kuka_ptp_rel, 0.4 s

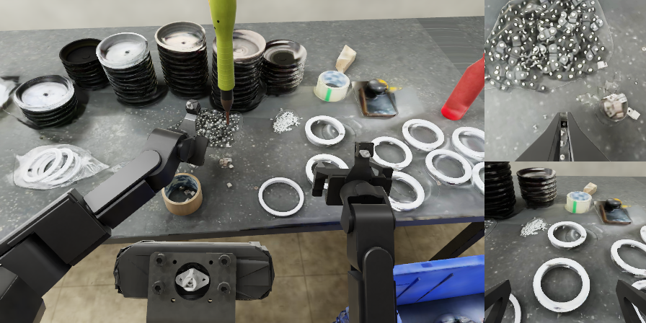R joints -4 6 -2 -120 -5 -1 53, 449 -231 132, 94 -1 -33, 0 -100 3, 99. L joints 42 -21 -52 88 40 29 -61, 559 95 50, 62 -20 -76, -30 -95 1, 6. Camera 22 -28 665, 63 1 -78, 3 -100 0

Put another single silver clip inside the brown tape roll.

L: PTP_REL {A1 -2.64, A2 -6.09, A3 -1.00, A4 16.33, A5 -2.14, A6 8.29, A7 -14.79}
L: GRIP(4.2)
